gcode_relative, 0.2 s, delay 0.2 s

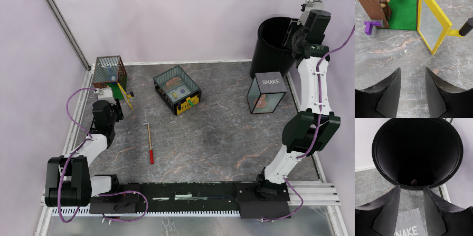R 521 -425 361, 92 -19 -33, -20 -98 0, 33. L 358 323 125, 91 11 -40, 12 -99 1, 34. Camera -176 1 949, 50 4 -86, 0 -100 -4

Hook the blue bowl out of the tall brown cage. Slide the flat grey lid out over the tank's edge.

T1 G91 G1 X-16.5 Y-0.4 Z-10.0 A2.1 B3.2 C2.6 S32.1
T2 G91 G1 X-17.1 Y-16.9 Z-0.7 A-0.3 B2.7 C1.0 S34.4
